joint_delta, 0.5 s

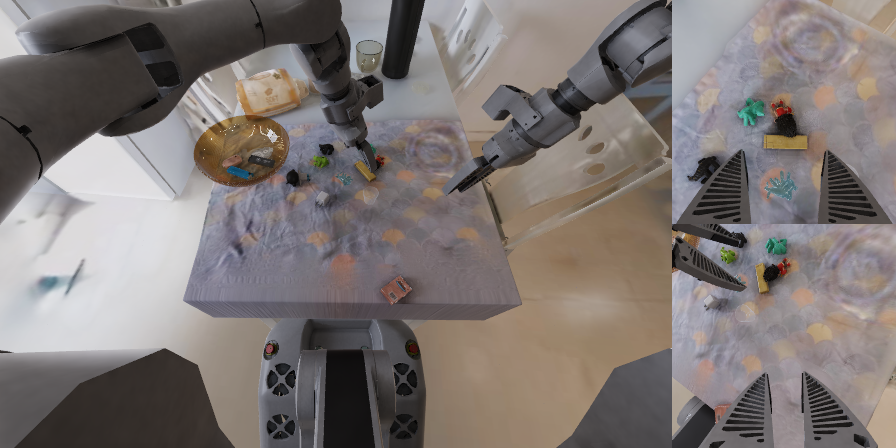R joints 20 -76 -72 -104 112 -79 -9, 435 -253 141, 3 34 -94, 40 -86 -31, 43. L joints -24 18 80 -73 -69 70 -5, 591 -46 82, 19 -28 -94, -82 -57 0, 100. Base. Head 0 60. Camera 50 26 633, 51 -1 -86, 0 -100 0

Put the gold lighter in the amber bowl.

R500500500500500500500501 L516467528555527454485501 B500500500
